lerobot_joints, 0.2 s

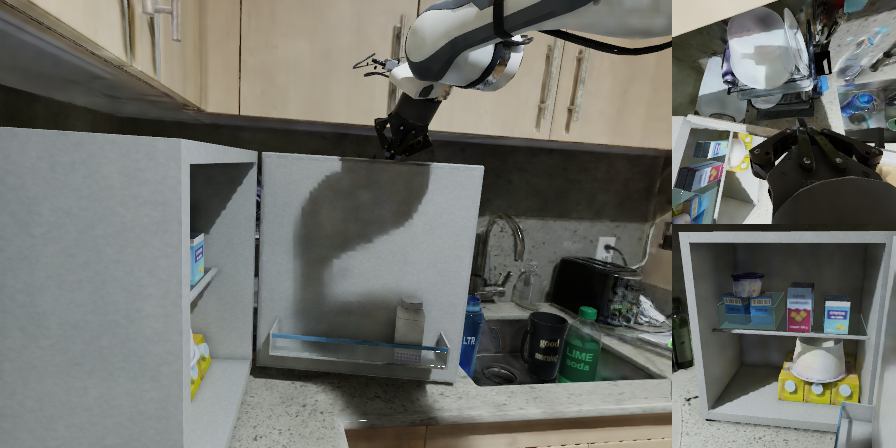R joints 123 17 -144 -111 11 133 -159, 597 -184 497, 55 -23 -80, -65 -72 -24, 0. Camera 164 495 489, 63 -76 -17, -76 -65 6
{"j1.pos": 122.6, "j2.pos": 17.3, "j3.pos": -144.0, "j4.pos": -110.9, "j5.pos": 11.1, "j6.pos": 132.8, "j7.pos": -159.1, "grip.pos": 0}

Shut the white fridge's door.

{"j1.pos": 126.1, "j2.pos": 24.9, "j3.pos": -147.4, "j4.pos": -117.8, "j5.pos": 16.7, "j6.pos": 130.6, "j7.pos": -161.7, "grip.pos": 0}
